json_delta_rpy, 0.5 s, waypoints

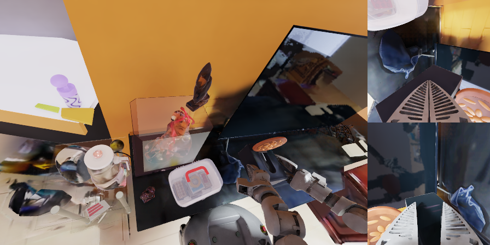R 433 -174 230, 86 30 -41, -42 -1 -91, 60. L 419 -18 231, 70 -38 -60, 65 1 76, 0. Camera 204 486 888, 59 -25 -77, -16 -97 19

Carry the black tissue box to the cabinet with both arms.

{"right": {"position": {"x": -3.9, "y": -54.8, "z": -37.2}, "rotation": {"roll": 1.2, "pitch": 0.2, "yaw": -1.8}}, "left": {"position": {"x": 13.3, "y": -80.6, "z": -27.3}, "rotation": {"roll": -0.6, "pitch": -1.2, "yaw": -4.7}}}
